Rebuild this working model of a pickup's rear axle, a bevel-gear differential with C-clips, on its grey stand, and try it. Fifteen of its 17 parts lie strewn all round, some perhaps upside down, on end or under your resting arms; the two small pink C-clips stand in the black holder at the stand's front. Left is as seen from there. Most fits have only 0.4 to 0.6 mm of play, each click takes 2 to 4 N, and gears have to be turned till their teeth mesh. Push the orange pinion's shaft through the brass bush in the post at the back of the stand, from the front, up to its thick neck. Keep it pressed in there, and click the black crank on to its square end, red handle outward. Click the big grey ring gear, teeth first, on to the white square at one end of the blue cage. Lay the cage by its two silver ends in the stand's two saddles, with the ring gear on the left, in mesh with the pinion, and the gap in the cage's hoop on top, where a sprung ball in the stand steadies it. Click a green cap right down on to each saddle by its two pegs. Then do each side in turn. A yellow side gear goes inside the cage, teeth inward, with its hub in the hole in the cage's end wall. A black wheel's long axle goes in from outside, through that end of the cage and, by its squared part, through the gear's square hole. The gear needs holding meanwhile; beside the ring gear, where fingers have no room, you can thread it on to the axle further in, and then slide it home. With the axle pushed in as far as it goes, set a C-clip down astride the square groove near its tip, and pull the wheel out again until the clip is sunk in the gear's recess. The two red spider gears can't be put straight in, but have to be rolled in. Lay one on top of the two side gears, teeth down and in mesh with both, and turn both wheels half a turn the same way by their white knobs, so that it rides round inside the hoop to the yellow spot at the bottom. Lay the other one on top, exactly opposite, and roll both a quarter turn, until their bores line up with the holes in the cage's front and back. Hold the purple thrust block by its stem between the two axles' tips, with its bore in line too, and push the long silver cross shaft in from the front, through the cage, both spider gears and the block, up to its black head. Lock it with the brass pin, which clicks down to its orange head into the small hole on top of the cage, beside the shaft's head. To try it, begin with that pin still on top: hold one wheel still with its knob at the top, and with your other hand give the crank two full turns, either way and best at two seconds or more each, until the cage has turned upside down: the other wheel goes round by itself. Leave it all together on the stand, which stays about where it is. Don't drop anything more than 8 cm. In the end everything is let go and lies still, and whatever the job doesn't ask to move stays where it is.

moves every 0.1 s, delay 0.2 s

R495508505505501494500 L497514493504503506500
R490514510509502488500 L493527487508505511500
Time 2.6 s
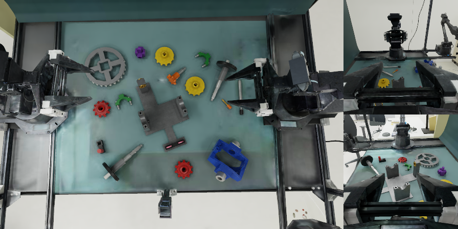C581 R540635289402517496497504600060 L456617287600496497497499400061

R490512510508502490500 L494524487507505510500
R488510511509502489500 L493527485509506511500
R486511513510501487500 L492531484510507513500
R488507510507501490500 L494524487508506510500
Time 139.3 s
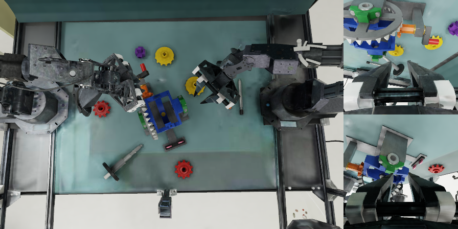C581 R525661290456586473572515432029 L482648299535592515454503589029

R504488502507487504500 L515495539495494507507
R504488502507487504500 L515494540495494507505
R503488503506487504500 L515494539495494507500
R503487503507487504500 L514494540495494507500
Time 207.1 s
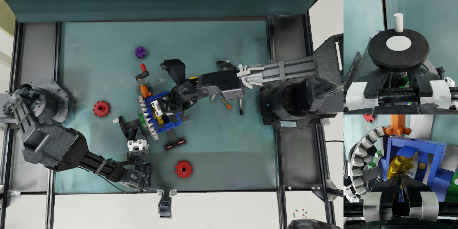C581 R492672280443580482573560533000 L474676274489498599500400497021

L502502498
L502502499
L502502498
L502502499
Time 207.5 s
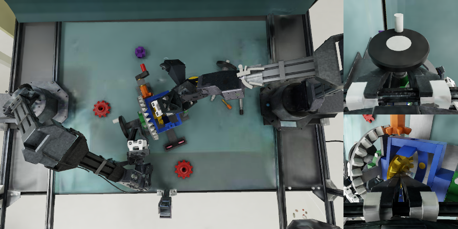C581 R492672280443580482573560532000 L474676274489497599500400497021

L502502498
R498500499 L502502498
R496500498 L502502499
R494500498 L502502498
R494500497 L502502499
R496500498 L502502499
R498501498 L502502499
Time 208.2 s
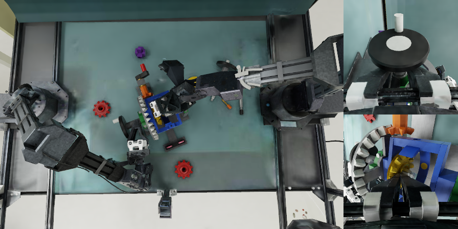C581 R491672280443580482574560532000 L474676274489497599500400497021

R499502498 L502502499
R498501499 L502502499
R498501498 L502502499
R499502499 L502502499
R499502498 L502502499
R499502498 L502502498
R504494500 L502502498
R508488501 L501502498
R509486501 L501502498
R508484501 L500502498
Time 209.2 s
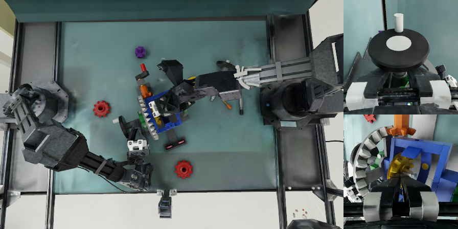C581 R491670280443580482574559532000 L474676274489497599500400497021

R507485502 L500502498
R506487501 L500502498
R505487502 L500502498
R503486502 L500502498
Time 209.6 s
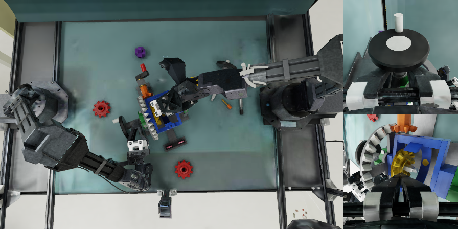C581 R493667279444581481574559532000 L474676274489497599500400497021

R503486502 L500502497
R502485502 L499502497
R501486502 L499502497
R500489502 L500502497
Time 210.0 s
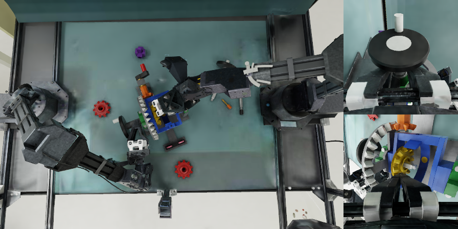C581 R494665279444581481574558533000 L474676274489497599500400497021

R499491502 L499502497
R499492502 L499502497
R499493502 L499502497
R500493502 L500502497
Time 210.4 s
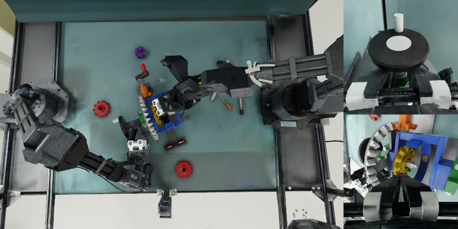C581 R494664279444581481574559533000 L474676274489497599500400497021

R500494502 L500502497
R500496501 L500502497
L500502497
L499502497
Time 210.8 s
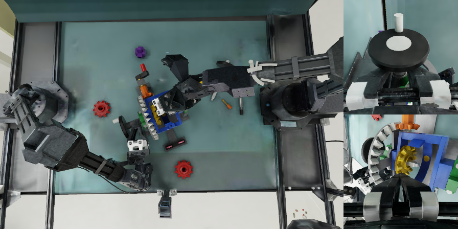C581 R494662279443580481573560533000 L474676274489497599500400497021

L499502497
R509500488501500493500 L500502497
R517501476502499487500 L499502497
R517501471502497487500 L500502497
R520501467505497487500 L500502497
R522502467507499486500 L499502497
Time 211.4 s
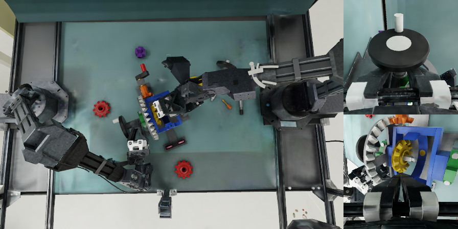C581 R498662274452586482580551532000 L474676274489497599500400497021

R519504471507499487500 L499502497
R519506469509499487531 L500502497
R521510469512501486531 L499502497
R518511475511501489522 L499502497
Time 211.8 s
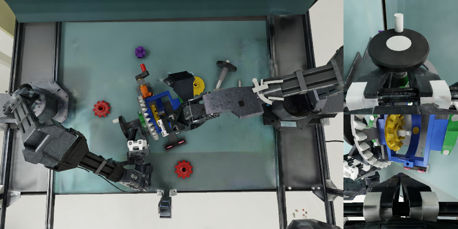C581 R504661265465593489586537534009 L474676274489497599500400497021

R515523479511500489507 L499502497
R511533486511500488500 L499502497
R510535489511500488500 L499502497
R508532491508500490500 L499502497
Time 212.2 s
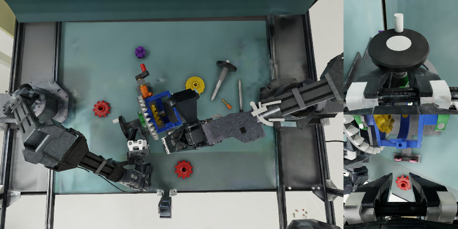C581 R510668257478598503591519536033 L474676274489497599500400497021

R506530494506500491500 L500502497
R504526496505500493500 L499502497
R503522498504499494500 L499502497
R504519497503499495500 L500502497
